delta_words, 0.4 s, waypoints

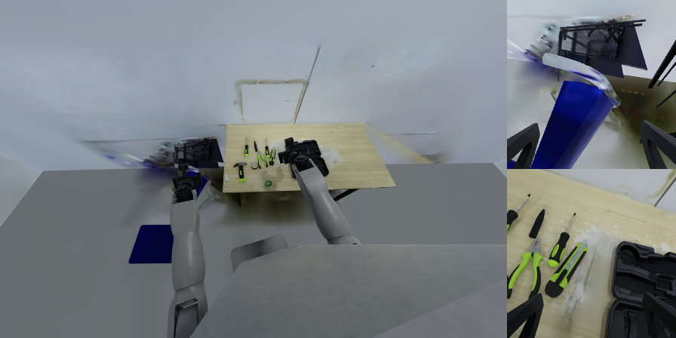R 204 713 498, -13 62 78, 95 -16 28, 89. L -361 725 337, -31 63 71, 95 16 27, 89. Base. Head -15 62. Camera 911, 0 88 47, 100 0 0

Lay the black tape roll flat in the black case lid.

R right 0 tipaway 0 L tipaway 0 close 1 B519506508
